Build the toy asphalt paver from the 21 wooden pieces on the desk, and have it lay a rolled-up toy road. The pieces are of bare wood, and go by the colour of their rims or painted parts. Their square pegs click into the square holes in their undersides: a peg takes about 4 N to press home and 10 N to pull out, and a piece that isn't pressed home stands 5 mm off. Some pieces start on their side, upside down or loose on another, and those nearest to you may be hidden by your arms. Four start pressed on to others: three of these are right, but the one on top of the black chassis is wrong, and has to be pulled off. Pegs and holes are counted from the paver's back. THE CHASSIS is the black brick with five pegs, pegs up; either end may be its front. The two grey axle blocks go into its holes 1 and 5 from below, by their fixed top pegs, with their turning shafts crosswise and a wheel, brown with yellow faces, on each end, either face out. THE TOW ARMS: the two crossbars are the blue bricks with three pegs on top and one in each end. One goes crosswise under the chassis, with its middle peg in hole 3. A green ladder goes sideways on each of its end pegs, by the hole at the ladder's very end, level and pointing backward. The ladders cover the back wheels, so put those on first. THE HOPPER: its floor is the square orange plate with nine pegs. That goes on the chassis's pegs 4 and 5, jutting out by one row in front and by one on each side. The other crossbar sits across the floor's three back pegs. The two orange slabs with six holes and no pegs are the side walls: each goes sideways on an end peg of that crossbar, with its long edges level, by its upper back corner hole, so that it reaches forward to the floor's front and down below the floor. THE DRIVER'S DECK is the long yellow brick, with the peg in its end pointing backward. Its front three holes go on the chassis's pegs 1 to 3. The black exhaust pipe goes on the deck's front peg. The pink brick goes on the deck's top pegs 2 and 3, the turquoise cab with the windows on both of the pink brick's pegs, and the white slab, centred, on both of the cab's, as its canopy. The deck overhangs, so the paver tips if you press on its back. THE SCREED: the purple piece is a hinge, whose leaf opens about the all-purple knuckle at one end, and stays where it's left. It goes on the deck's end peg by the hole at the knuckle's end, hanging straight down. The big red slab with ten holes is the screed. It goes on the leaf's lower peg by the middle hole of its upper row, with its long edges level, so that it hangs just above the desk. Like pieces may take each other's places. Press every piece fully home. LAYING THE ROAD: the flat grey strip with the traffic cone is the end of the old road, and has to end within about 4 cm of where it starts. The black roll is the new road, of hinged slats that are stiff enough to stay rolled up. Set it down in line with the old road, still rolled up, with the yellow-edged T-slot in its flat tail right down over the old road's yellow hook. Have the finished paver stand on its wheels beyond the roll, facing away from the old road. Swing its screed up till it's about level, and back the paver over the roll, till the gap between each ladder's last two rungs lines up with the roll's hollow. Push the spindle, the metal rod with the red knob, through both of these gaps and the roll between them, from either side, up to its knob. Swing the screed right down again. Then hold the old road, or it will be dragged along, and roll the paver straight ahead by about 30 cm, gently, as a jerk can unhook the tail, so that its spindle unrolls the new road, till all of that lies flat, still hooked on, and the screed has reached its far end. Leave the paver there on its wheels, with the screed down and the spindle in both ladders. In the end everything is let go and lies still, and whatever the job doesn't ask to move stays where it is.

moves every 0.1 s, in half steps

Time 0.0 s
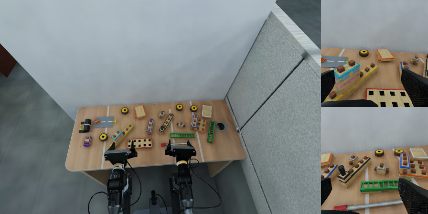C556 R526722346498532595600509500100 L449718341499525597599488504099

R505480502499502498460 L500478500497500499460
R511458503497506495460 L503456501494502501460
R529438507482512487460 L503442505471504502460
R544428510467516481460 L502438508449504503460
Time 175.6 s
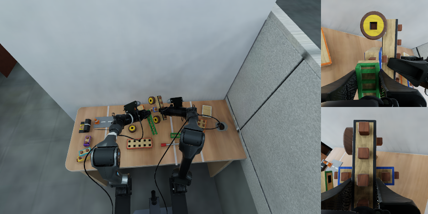C556 R501725401427551546568554549031 L480720391559556559574434489031

L501486511
L500486509
L502488508
L500492504
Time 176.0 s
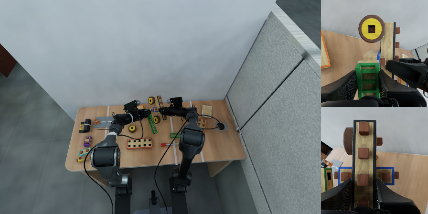C556 R501725401427551546568554550031 L480719392559555560574433488031

L501496502
hold
hold
L506502499496504502490
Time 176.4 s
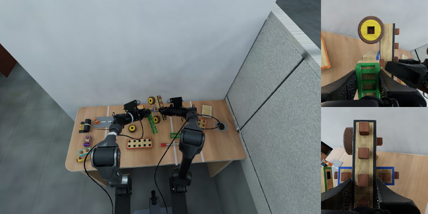C556 R501725401427551546568554550031 L480719392559554560574433488031

L511504496493508504490
L511506496493508504490
L508508493494506501490
L507508492496504500490
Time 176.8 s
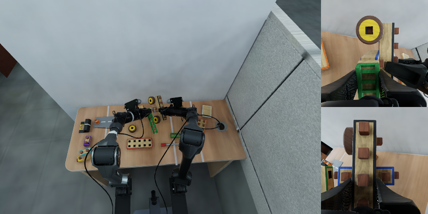C556 R501725401427551546568554550031 L481719393559556558575434488031

L505506493
L505504493
L505504493
L503504494
L504504495
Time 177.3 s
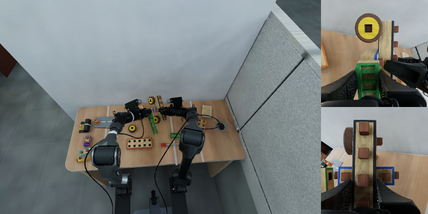C556 R501725401427551546568554550031 L482719392560556557574434488031

L503502496
hold
hold
hold
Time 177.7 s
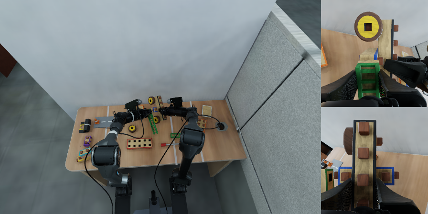C556 R501725401427551546568554550031 L482719392560557557574434488031

hold
L504504503
L507506505
L508508507
L507506510
L501502511
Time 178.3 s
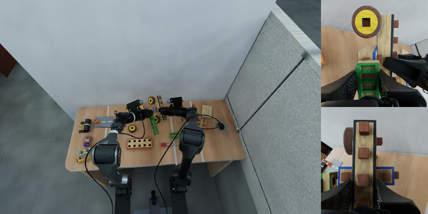C556 R501725401427551546568554550031 L484720391561557555574434487031

L500500512
L498500513
L496500514
L494500515
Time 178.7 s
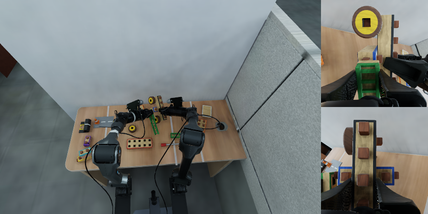C556 R501725401427551546569553549031 L484721392561557555574434487031

L492500515
L491500516
R496498497 L489500517
R496498497 L487500518
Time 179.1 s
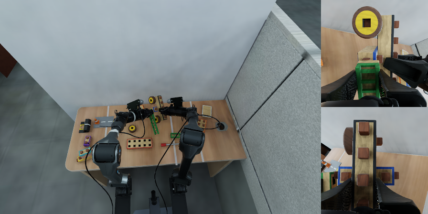C556 R502725402428551547569553549031 L484721392561557555574434487031

R495498496 L487502518
R495498496 L486502517
R495498496 L488502516
R495498496 L490502515501502497490
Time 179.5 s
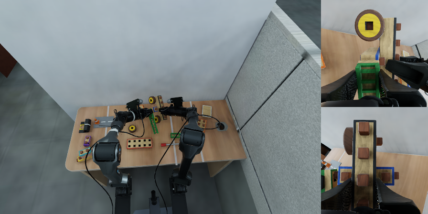C556 R502725402428551547569553549031 L483721393561557555574434487031

R496498497 L492502514498508492490
R496498497 L495502512495514491490
R494498497 L498500508494516489490
R494498497 L498502508497510495490
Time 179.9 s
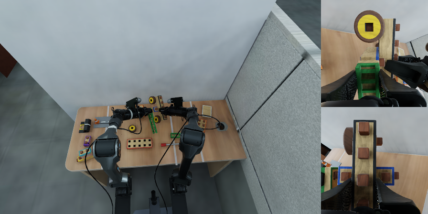C556 R501725401427551546568554549031 L483721395568555549569429483031

R495498498 L500502504498506496490
R502502504
R502500504
R502500504
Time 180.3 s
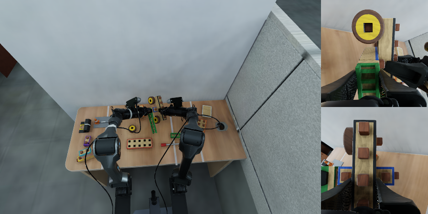C556 R501725401426550545568554550031 L483721395569554547568428483031

R502500504
hold
hold
hold
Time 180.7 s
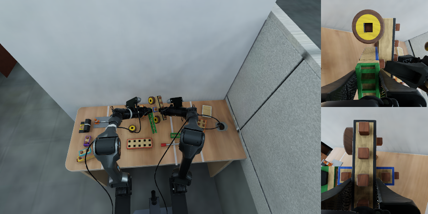C556 R501725401427551546568554549031 L483721395569554547568429483031

hold
hold
R486490492500494504490 L507508501
R470480482500488509490 L514514501498502501490
R457470471499484514490 L518518499496502500490
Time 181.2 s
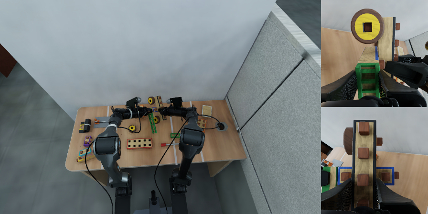C556 R501725401427551545568554550031 L483722395570554547568429482031

R446462463501478518490 L519520497495502498490
R449464464501480518490 L519518497
R450464466500480516490 L518518495
R450464466500480516490 L516516496
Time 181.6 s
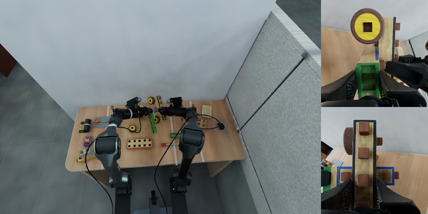C556 R501725401427551545568554549031 L483722395570554547568429482031

R450464466501480518490 L516516496
R462472473500484513490 L514514497
R471478480499488510490 L511510499498500501490
R478482485500490509490 L509508500
R483486486499494507490 L507506501
R488488491500494504490 L507506501
R492492493500496504490 L505504502
R495494496499498503490 L504502500500498500490
R499496498501500502490 L503502501
R503498501500502500490 L501500502
R504500500
R504500500
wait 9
L498500501500498500540
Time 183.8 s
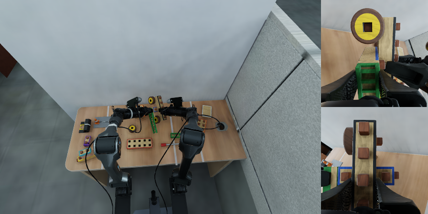C556 R501725401427551546568554549031 L483722396570554547568429482034

L498500501500498500540
L499500498500500500540
R506504506 L500500496499502498531
R508506507 L500500496500502500515
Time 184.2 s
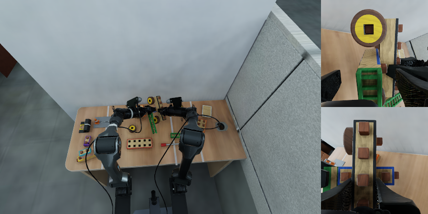C556 R500724400426550545567555550031 L483722396569554548568429483084

R508506507 L500500496500502500506
R507506508
R506506506
R505504504
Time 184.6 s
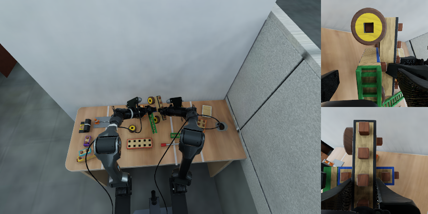C556 R500725401427550545568554550031 L484722396569554547568429483087

R502504504
hold
L473478483
L447458465
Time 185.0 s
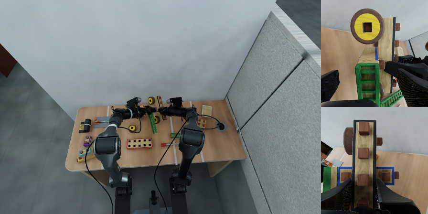C556 R501725401427551545568554549031 L482721394570554547568428482087

L428442451
L423438446
L449460461
L477480478
